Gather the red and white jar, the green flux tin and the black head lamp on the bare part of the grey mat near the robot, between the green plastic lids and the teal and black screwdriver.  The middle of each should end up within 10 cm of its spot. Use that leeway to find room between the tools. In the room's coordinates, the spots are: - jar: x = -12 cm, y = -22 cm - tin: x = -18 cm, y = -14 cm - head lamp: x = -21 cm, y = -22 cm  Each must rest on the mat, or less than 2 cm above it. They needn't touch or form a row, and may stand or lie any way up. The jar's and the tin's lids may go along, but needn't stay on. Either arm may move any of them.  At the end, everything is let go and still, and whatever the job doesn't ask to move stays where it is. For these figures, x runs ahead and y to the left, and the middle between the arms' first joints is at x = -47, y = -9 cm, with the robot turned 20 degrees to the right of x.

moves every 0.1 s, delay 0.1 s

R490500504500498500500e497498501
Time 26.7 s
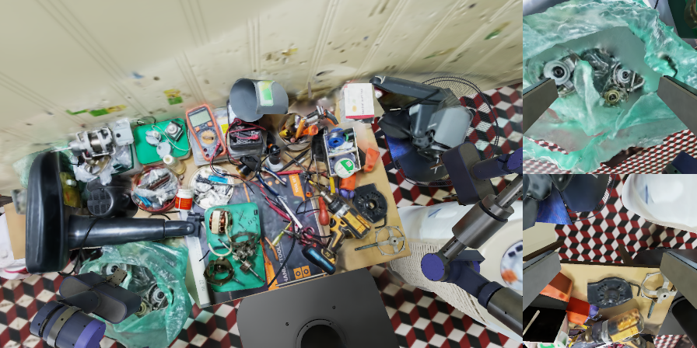C581 R636747282500600499530499405089e619727221 L410731210505600500591495458090e401720157

R468501514500492501500e490494503
R435501523500484502500e479489505
R409499526501479502500e472484506
R394497521501476501500e469481506
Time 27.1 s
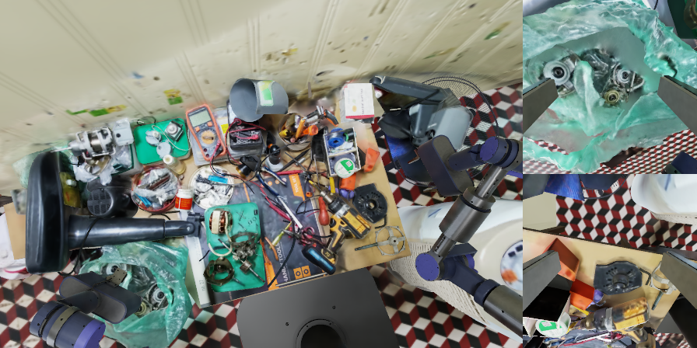C581 R616748288498600498545499411089e613723222 L410731210505600500591495458090e401720157

R393496511501476500500e469479506
R404495502502479500500e472480504
R425496497502484499500e479484503
R456498497501490499500e488490503
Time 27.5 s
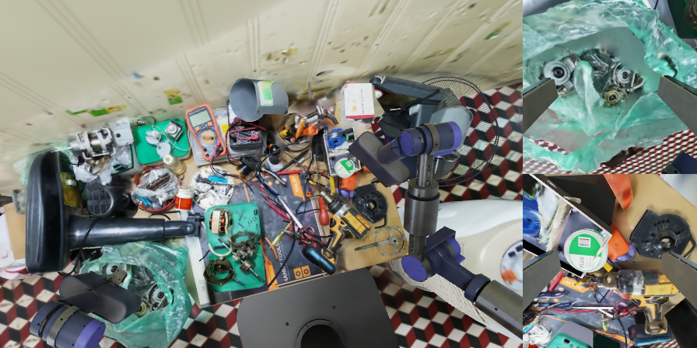C581 R573746292499600499571500430089e601716224 L410731210505600500591495458090e401720157

R485499500501496499500e496496501
hold
R503501502
R503501502
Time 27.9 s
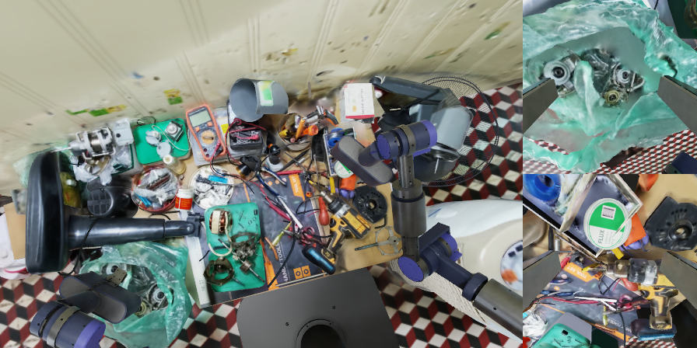C581 R565746291500600500575500434089e598713225 L410731210505600500591495458090e401720157

R503501501
R502500501
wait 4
R502504503500500501495
R505508506500500501495
R506509506
R505509505
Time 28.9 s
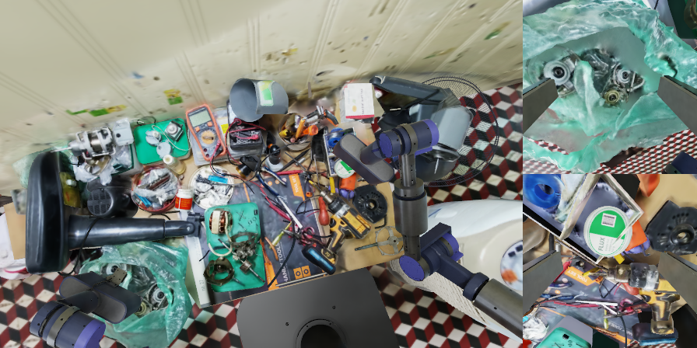C581 R567748293499600501575501434086e599714225 L410731210505600500591495458090e401720157

R504510505e512505507
R504511504e513506507
R504512504
R503512503
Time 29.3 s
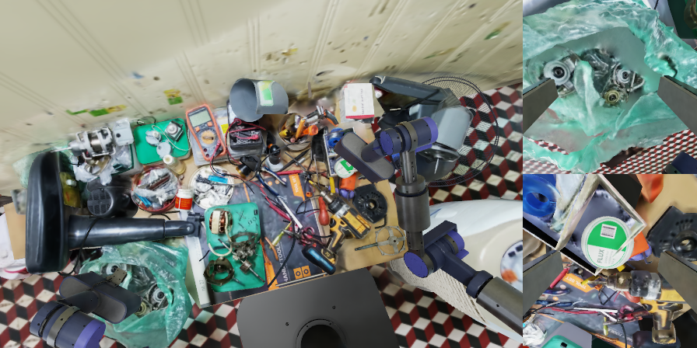C581 R569752295499600500575501434085e603716227 L410731210505600500591495458090e401720157

R502512502
R501512502
R501512501
R501512500e508505501
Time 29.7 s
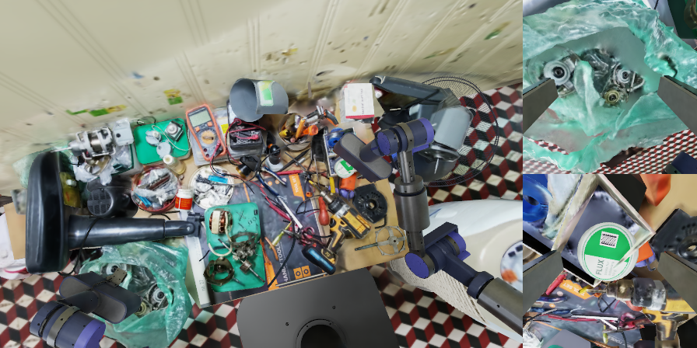C581 R569757296499600501575501434085e605718226 L410731210505600500591495458090e401720157

R500512500e509505502
R500513500
R500511500
R500508500
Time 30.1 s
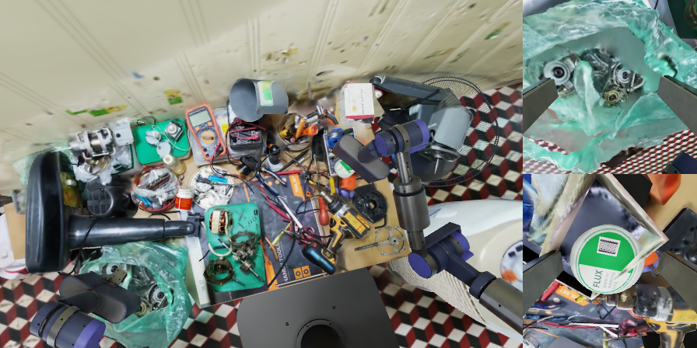C581 R569762296499600500575501434085e607719226 L410731210505600500591495458090e401720157

R500504500499500500495
R500501499499500500495
R500500500500500500490
R500500500500500500490
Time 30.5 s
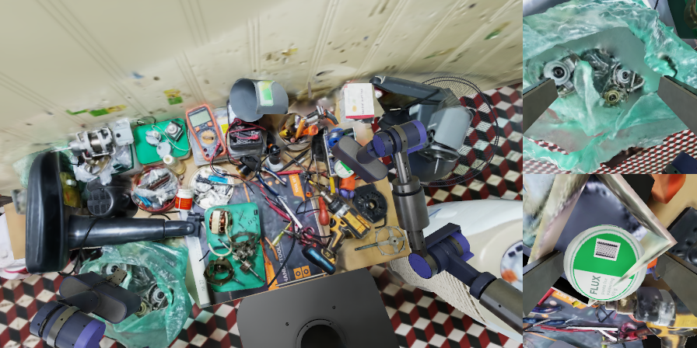C581 R569764296499600500575500434079e608720226 L410731210505600500591495458090e401720157

R500500500500500500490
R500500500500500500490
R500500500500500500490
R500500500500500500490
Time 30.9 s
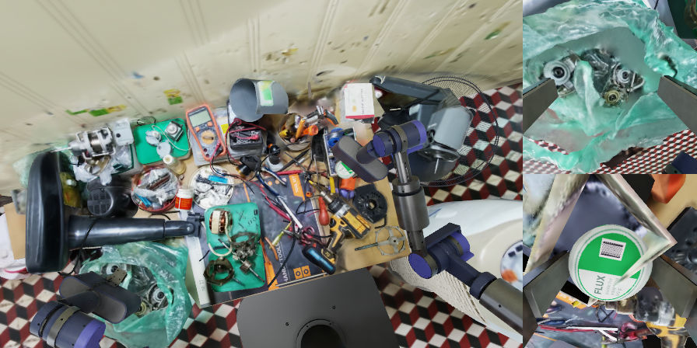C581 R569764296499600500575500434066e608720226 L410731210505600500591495458090e401720157

R500500500500500500490
R500500500500500500495
R500500500500500500495
R500494500500500500495
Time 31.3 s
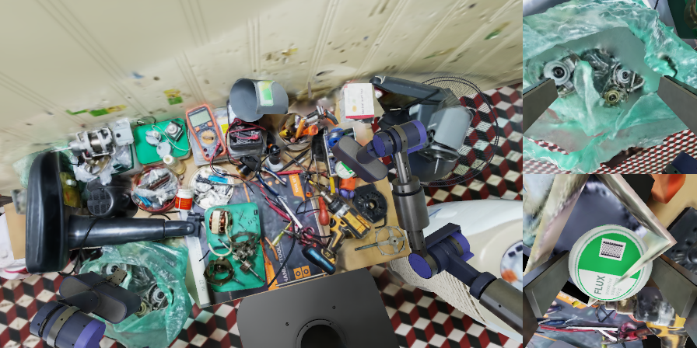C581 R569764296499600500575500434066e608720226 L410731210505600500591495458090e401720157

R500488500500500500505
R500478500
R500472500
R499476501
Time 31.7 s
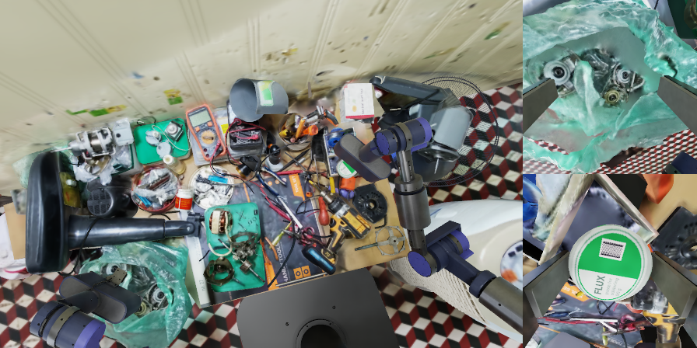C581 R569757295499600499575500434066e607718227 L410731210505600500591495458090e401720157

R499483501
R500491501e503499506
R501497501e505501504
hold
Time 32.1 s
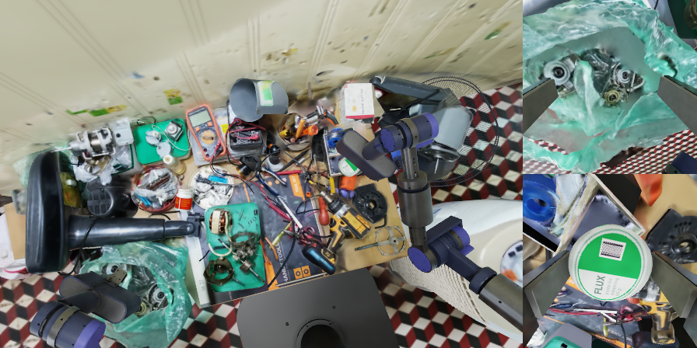C581 R569751296499600500575500434066e606716230 L410731210505600500591495458090e401720157

hold
hold
R495500498501498500500e499500499
R484498494502491501500e499501498
R469497488503482502500e498500498
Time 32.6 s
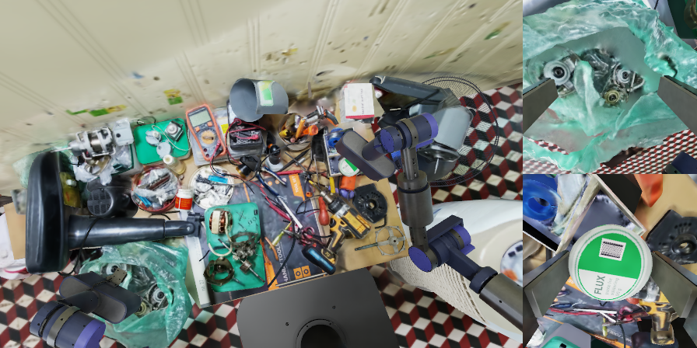C581 R568751295499600500577501437066e606716230 L410731210505600500591495458090e401720157

R455496481504474502500e496500498
R446497472505468501500e496500498
R442500461505463501500e496500497
R442505451504458501500e496501497
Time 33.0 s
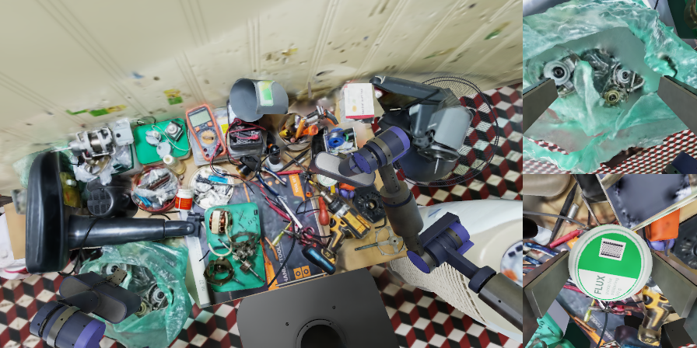C581 R548750286495600505596506473066e605717229 L410731210505600500591495458090e401720157

R445510443503456499500e497501498
R453515437502457498500e497500499
R463520434501458497500e498501499
R473524435500460496500e498501499
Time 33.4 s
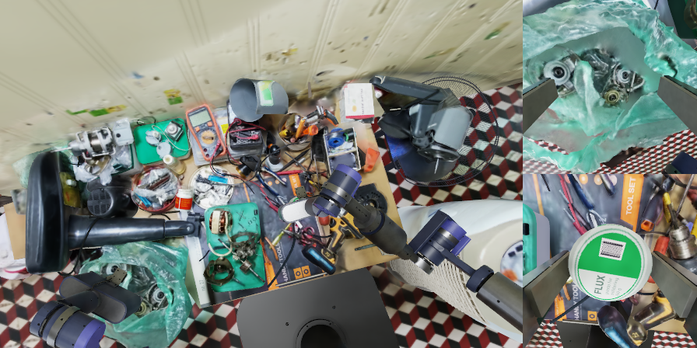C581 R526755261493600505593505537066e604717229 L410731210505600500591495458090e401720157

R483525439499464496500e499500500
R492525446499469496500e500500501
R498522456498475496500e499500501
R501517469498482496500e499499501
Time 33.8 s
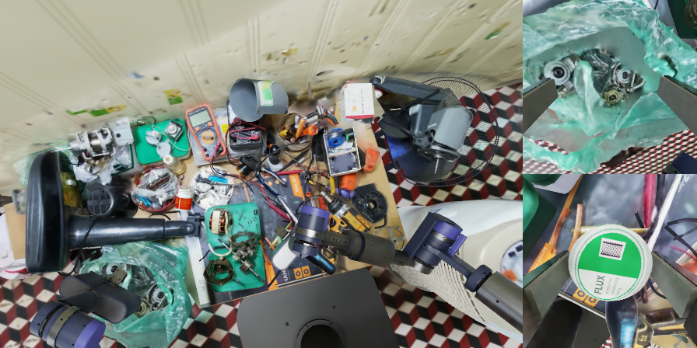C581 R520767234498600500560501580066e603717229 L410731210505600500591495458090e401720157

R501510482499490498500e499499501
R500504493500496499500e500500500
hold
hold
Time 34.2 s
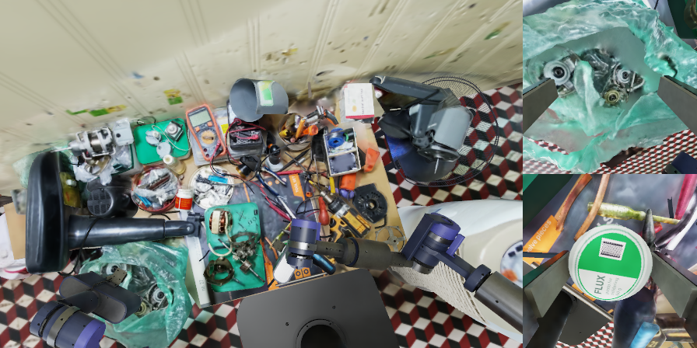C581 R520769229500600499552500585066e603717229 L410731210505600500591495458090e401720157

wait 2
R500504500
R500509500
R500511500
R500511501
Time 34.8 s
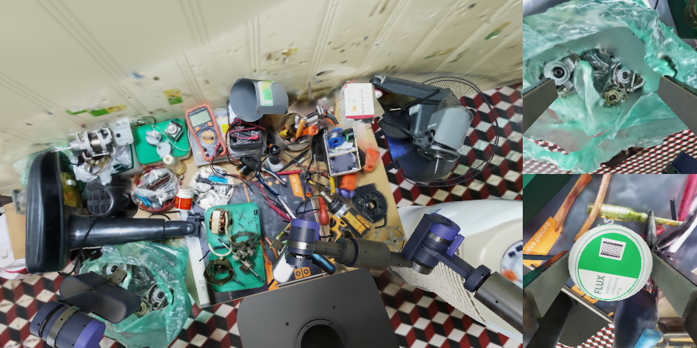C581 R520771229500600499552500585066e603717228 L410731210505600500591495458090e401720157

R500511500
R500511500
R500511500
R500511500
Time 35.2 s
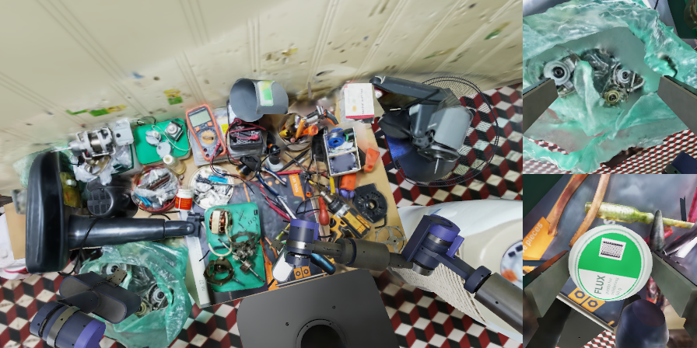C581 R519776229500600499552501585066e604718228 L410731210505600500591495458090e401720157

R500511500
R500511500
R501510500
R501509500e504500504
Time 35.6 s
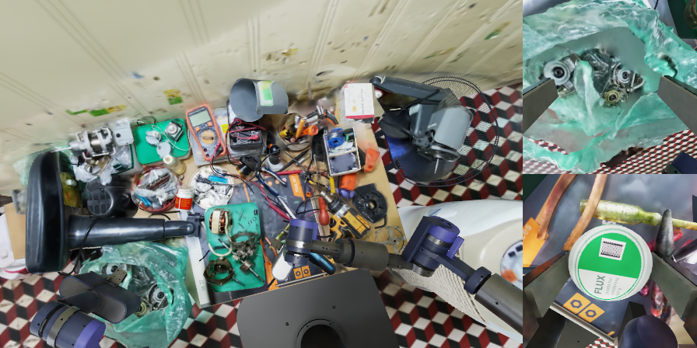C581 R519780229500600499552501585066e605719227 L410731210505600500591495458090e401720157

R500506500e503499505
R500504501
R500502500500501501514
R500501500500501501507
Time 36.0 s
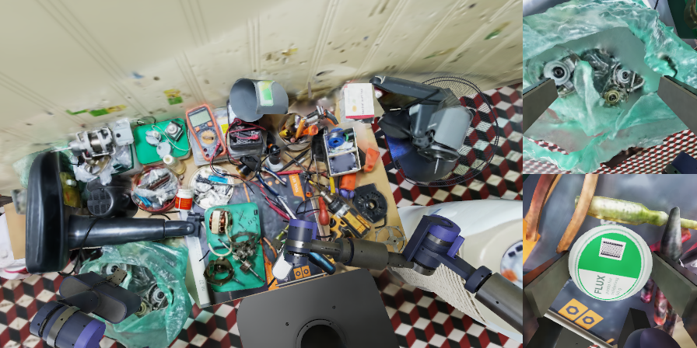C581 R520783230500600500552500585070e606720228 L410731210505600500591495458090e401720157

hold
hold
hold
hold
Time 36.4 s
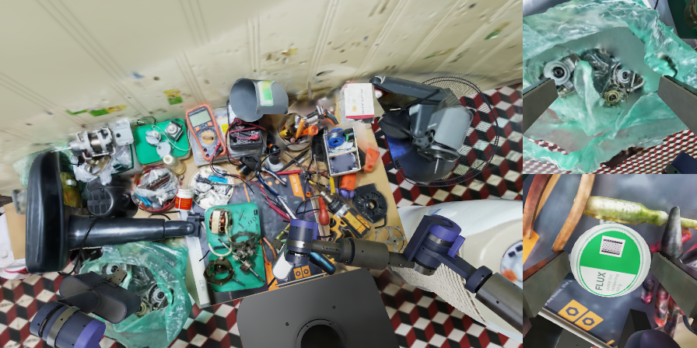C581 R520783230500600500552501585073e606720228 L410731210505600500591495458090e401720157

hold
R500489500
R500479500
R504465505
R508455510
R515459520500504500500
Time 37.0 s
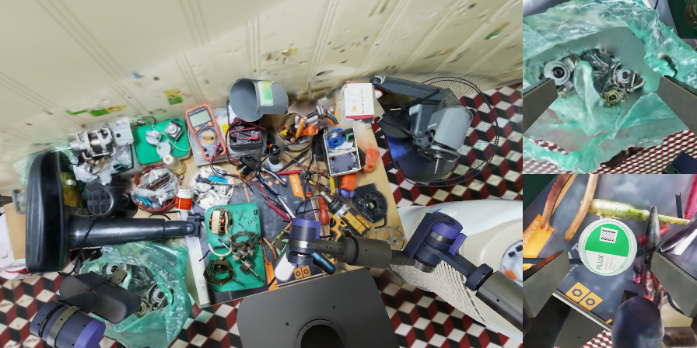C581 R521772230500600500552501585073e606718231 L410731210505600500591495458090e401720157

R521466526500508500500
R527471532500509500500
R529471534500508500500
R530472535500508500500
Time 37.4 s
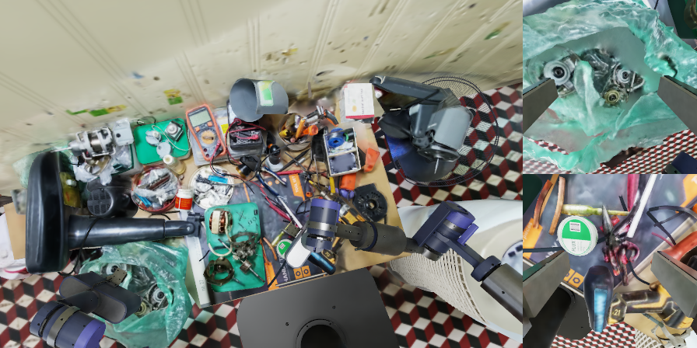C581 R531758242500600499561501579073e610715238 L410731210505600500591495458090e401720157

R529472535501509500500
R530472536501509500500
R530471535500508500500
R529471535500508500500e511493514
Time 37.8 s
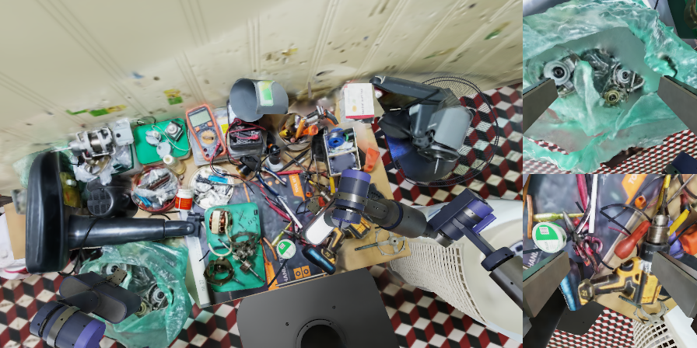C581 R543746256500600500570500571073e617712247 L410731210505600500591495458090e401720157

R528472534500508500500e510493512
R522479526500507500500
R516484520500505500500
R508492510
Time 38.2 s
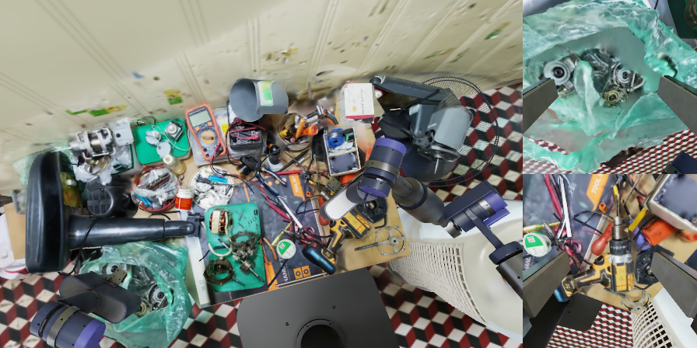C581 R553736268500600500578500563073e621709252 L410731210505600500591495458090e401720157

R502498503
hold
hold
L503491503501503500500
L506483507502506501500
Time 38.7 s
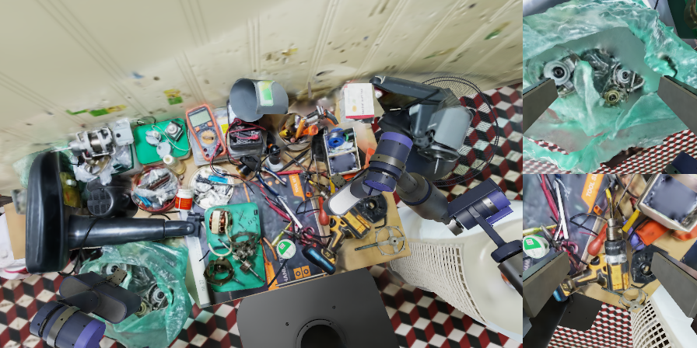C581 R555734270500600500578500562073e622708253 L410731210505600500591495458090e401719158

L512476514503511501500
L517473518504514501500e489478522
L516477518505516501500e483478515
L512483515505517502500
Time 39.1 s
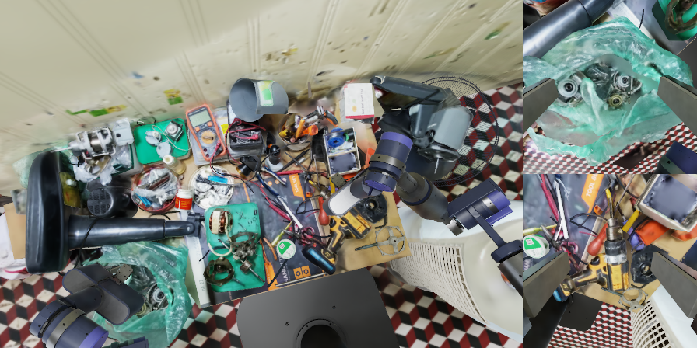C581 R555734270500600500578500562073e622708253 L416722215504600504582499443090e400714166

L516484517505516502500
L519483520504515502500e493480516
L516486517503512501500e489481512
L510489511503509501500
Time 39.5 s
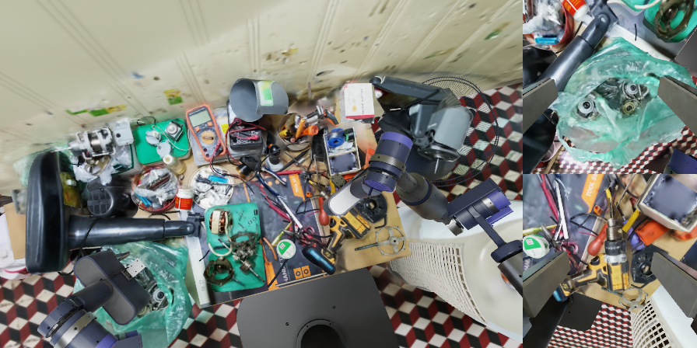C581 R555734270500600500578500562073e622708253 L423715223504599510567505425090e397707171

L505494506502504500500
L501498502
hold
hold
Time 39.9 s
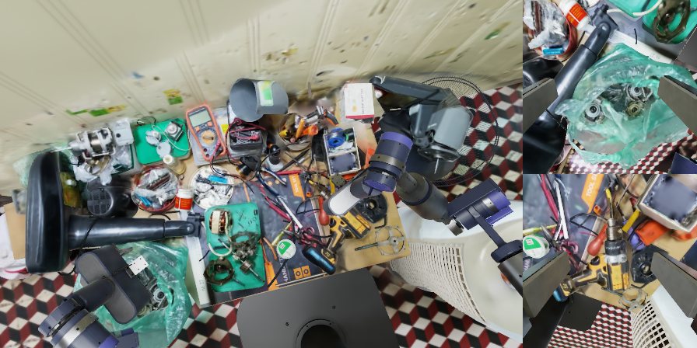C581 R555734270500600500578500562073e622708253 L425713225504599512562507422090e396704173

L502502502499502501500e501500501
L507507510499505501500e503499503
L513515520499508500500e506500505
L517523529498511501500e509500507
L520530535498514503500e511499510
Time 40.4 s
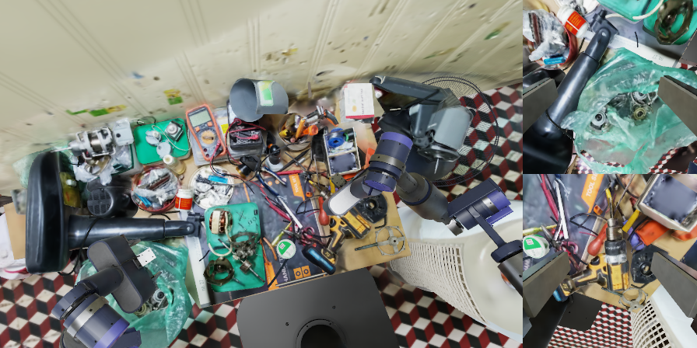C581 R555734270500600500578500562073e622708253 L428717231504599510555506416090e397704175

L521536539498517504500e513499511
L520542541498518505500e515499512
L518545541499519507500e516499512
L514547540499520509500e517499512
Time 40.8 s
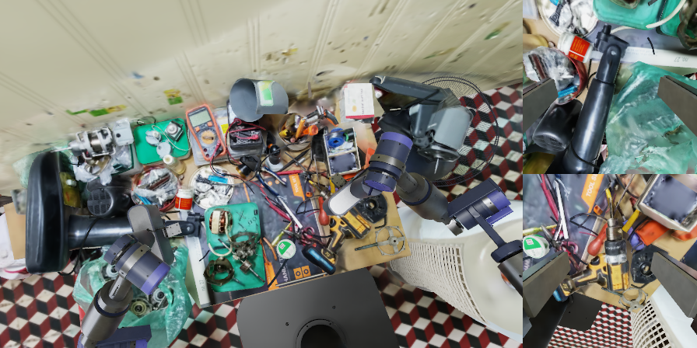C581 R555734270500600500578500562073e622708253 L437734247499600507530507405090e403704179

L509546537499520510500e517499512
L505543533500519510500e515499510
L502538529500517509500e513499508
L499531523500515508500e512499507
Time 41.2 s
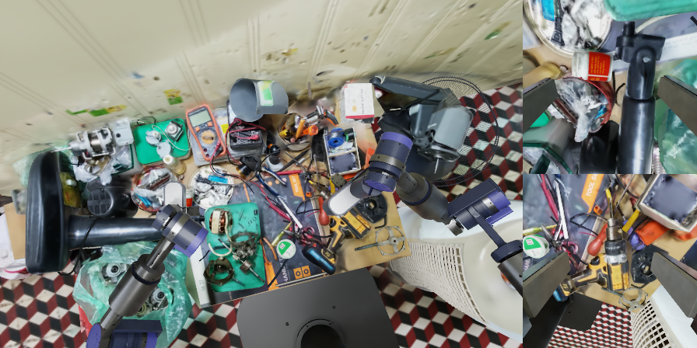C581 R555734270500600500578500562073e622708253 L440753262487599508500508400090e409703184

L498523517500512507500e509499505
L498513510500507505500e506499504
L499504504e503500502
hold
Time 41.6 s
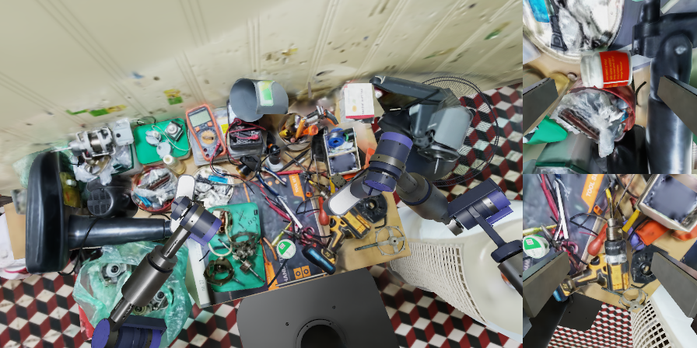C581 R555734270500600500578500562073e622708253 L439761268480597510485507401090e413703186

hold
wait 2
L498505501500499499500
L496510503500498499500
L496511503500498500500
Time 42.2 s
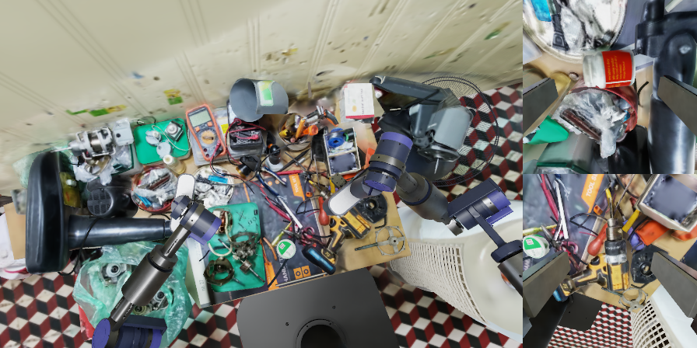C581 R555734270500600500578500562073e622708253 L439762269481598511486508401090e413703186

L496511502500498500500
L496512502
L497513502499498500500
L497512501
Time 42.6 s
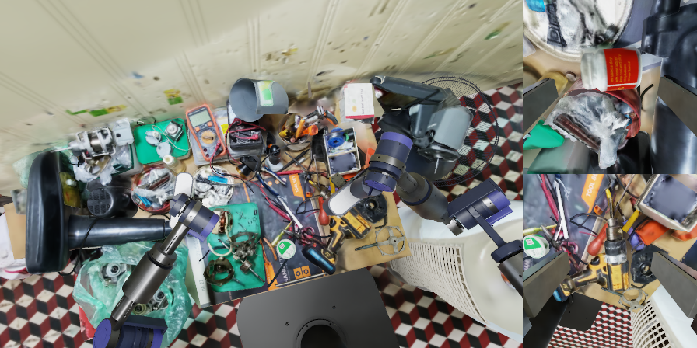C581 R555734270500600500578501562073e622708253 L437766270480598510488508401090e413704185

L498512501
L497513501
L497513501
L498512501
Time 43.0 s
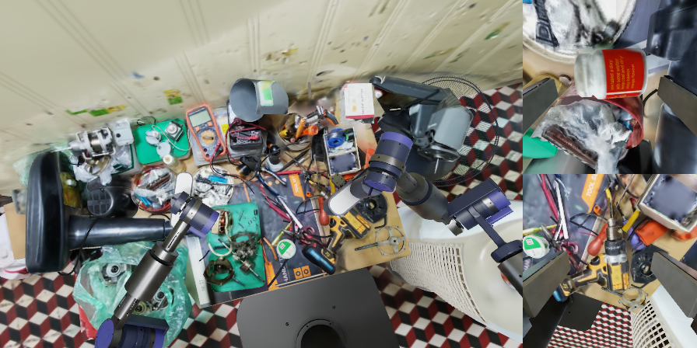C581 R555734270500600500578501562073e622708253 L436772271480598509489507401090e414705185

L498512501
L497513501
L497513501
L498510501
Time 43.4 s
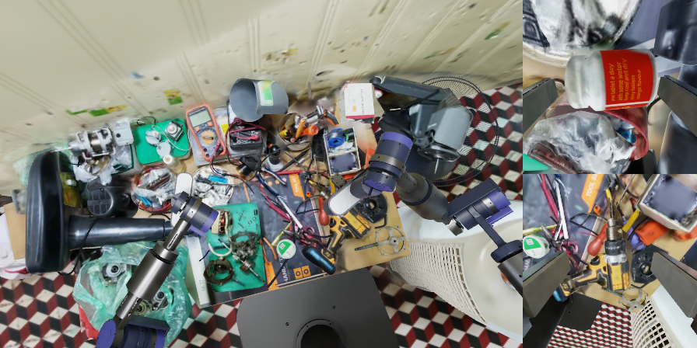C581 R555734270500600500578501562073e622708253 L435777272480598509489507401090e415706184

L499508501
L499504500500500500495
L500501500500500500495
L500500500500500500490
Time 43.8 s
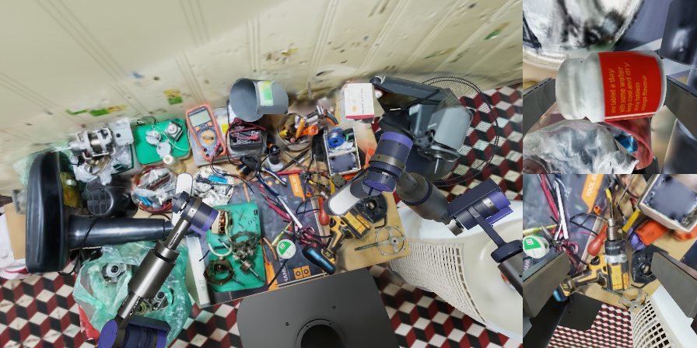C581 R555734270500600500578501562073e622708253 L434780272480598509489507401087e415706184

L500500500500500500490
L500500500500500500490
L500500500500500500490
L500500500500500500490
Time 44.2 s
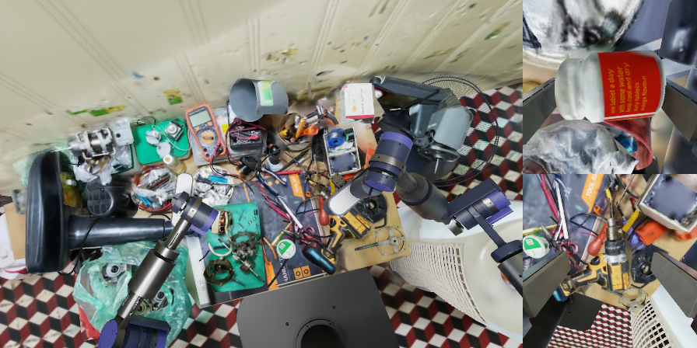C581 R555734270500600500578501562073e622708253 L434780272480598509489507401078e415706184

L500500500500500500495
L500500500500500500495
L502491499500500500495
L504481498500500500505
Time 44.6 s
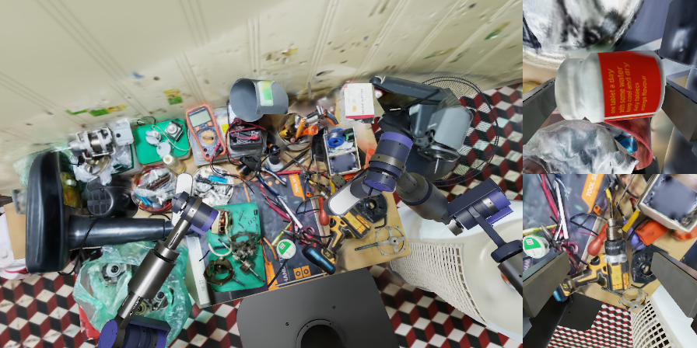C581 R555734270500600500578501562073e622708253 L435779271480598509489507401078e415705184

L510468498
L515458499
L525458505501498498500
L533463511501496497500
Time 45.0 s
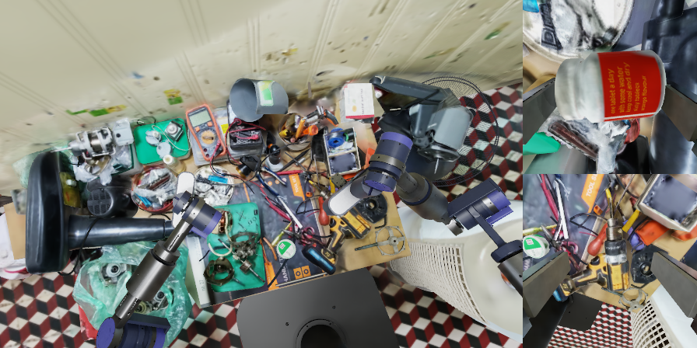C581 R555734270500600500578501562073e622708253 L439766271480598508490507401078e416703187

L539468514500495496500
L540470516500495496500
L542471517500495496500
L542472517500495496500
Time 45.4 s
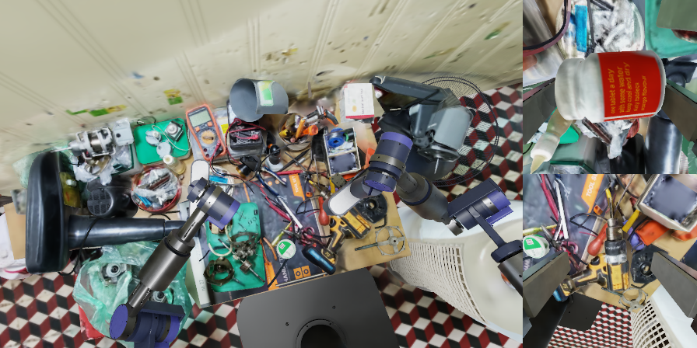C581 R555734270500600500578501562073e622708253 L455753277485599508498507400078e426696196

L541472516500495496500
L540472515500496497500
L532478512500497497500
L523484509500498498500
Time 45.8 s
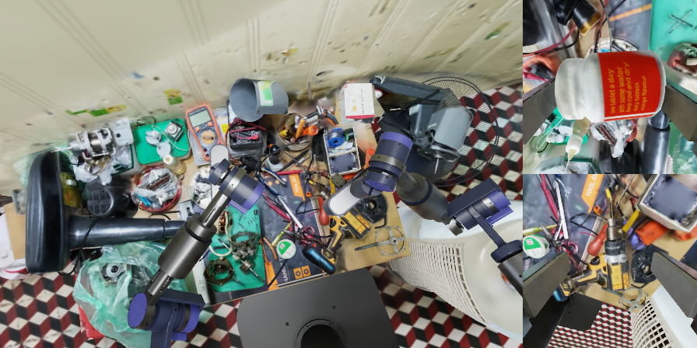C581 R555734270500600500578501562073e622708253 L472742283490599506505507400078e439688204

L511492504
L503497502
hold
hold
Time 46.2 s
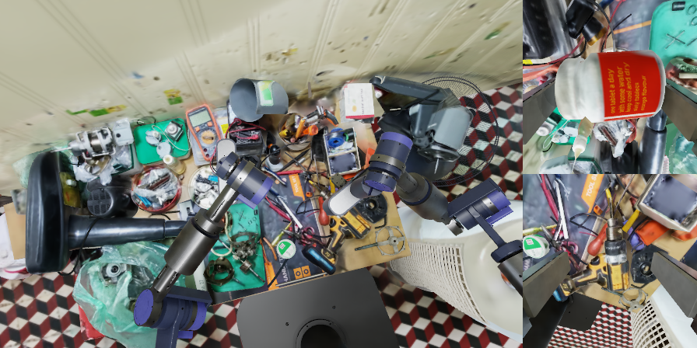C581 R555734270500600500578501562073e622708253 L475739284491599506507507400078e443685206

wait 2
L503502498501499499500e498503498
L513509493502497498500e496510495
L525518486504496497500e494516491
L536526476504495495500e492523487
L544532465503495493500e491526484
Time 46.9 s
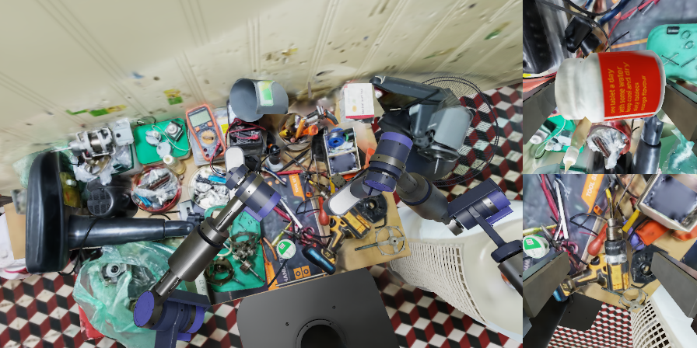C581 R555734270500600500578501562073e622708253 L484743280494599510512511401078e441689203

L549535454502496492500e490528481
L548534447500496492500e490527481
L543530445498497492500e492523482
L533523452497498493500e494518485
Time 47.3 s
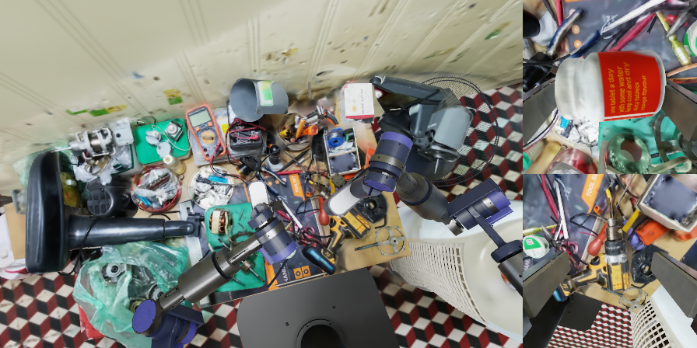C581 R555734270500600500578501562073e622708253 L504756261505599512521511403078e437699196

L519515469497499496500e497511491
L507506488e499504497
L502501498
hold
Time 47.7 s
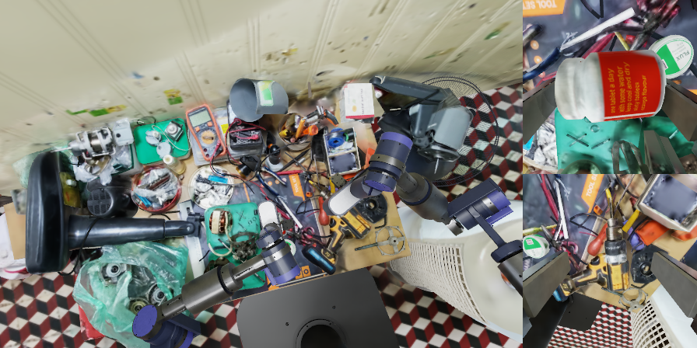C581 R555734270500600500578501562073e622708253 L511762250510599509523506403078e436704192

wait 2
L500505500
L499510500
L499512500
L500513500
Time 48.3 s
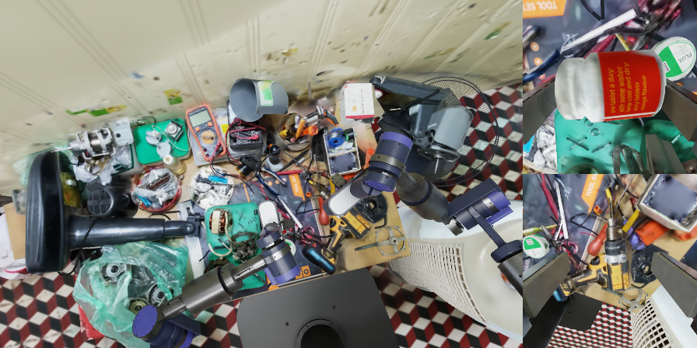C581 R555734270500600500578501562073e622708253 L511763250510599509523507403078e436705192

L500513499
L500513499
L499512500
L499512500501499501500
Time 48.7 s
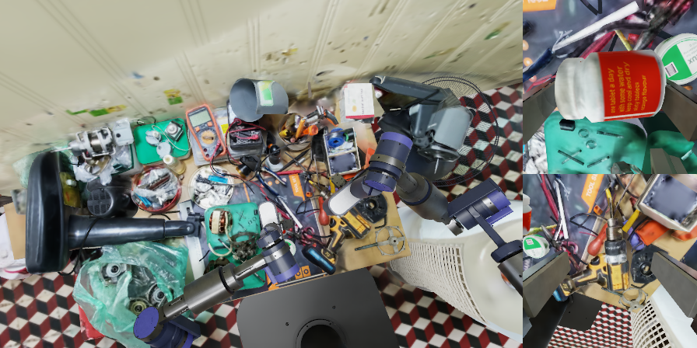C581 R555734270500600500578501562073e622708253 L511769250510599509523507403078e436706190

L500512500
L500513500
L500513500
L500513500
